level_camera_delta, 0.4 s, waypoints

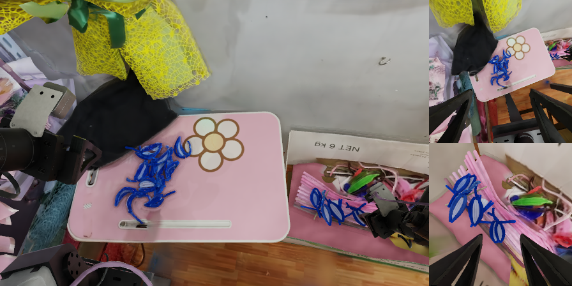R 375 887 183, -24 87 43, 88 1 48, 59. L -283 402 203, 19 88 45, 93 -1 -37, 89. Camera 1030, -9 89 44, 99 10 0

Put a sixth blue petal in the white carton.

R502382503501500500501 L500500500500500500501
